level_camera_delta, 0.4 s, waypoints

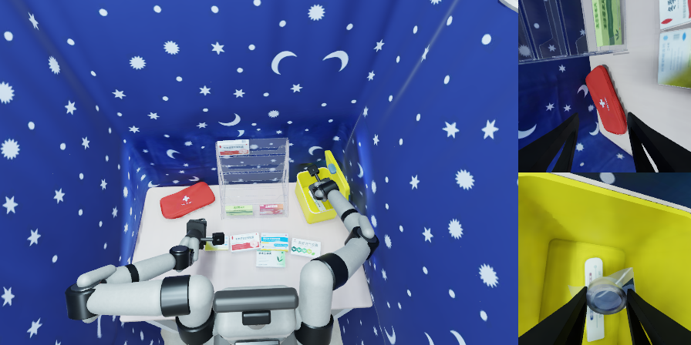R 278 1222 710, 0 85 52, 90 -22 37, 39. L -222 1109 471, 12 68 73, -7 74 -67, 50. Camera 1321, 0 84 55, 100 0 0

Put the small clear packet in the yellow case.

R501549509499499501496 L500500500500500500499
